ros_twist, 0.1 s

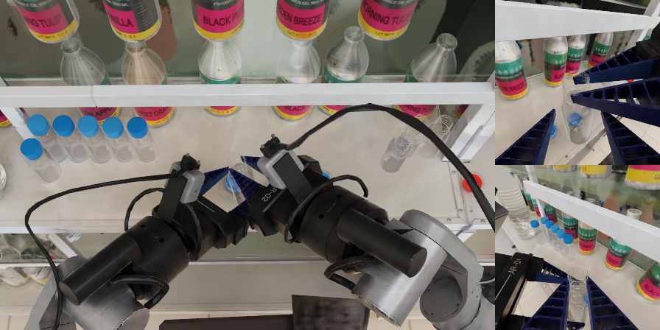R 468 57 203, 64 67 -38, 72 -69 0, 23. L 461 56 158, 68 -67 -31, -64 -74 20, 63. Camera 139 61 1013, 38 -2 -93, -4 -100 0

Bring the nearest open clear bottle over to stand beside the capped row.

right_twist: {linear: {x: 0.000, y: 0.000, z: 0.000}, angular: {x: 0.00, y: 0.00, z: 0.00}}
right_gripper: {position: 0.000}
left_twist: {linear: {x: 0.000, y: 0.000, z: 0.000}, angular: {x: 0.00, y: 0.00, z: 0.00}}
left_gripper: {position: 0.062}
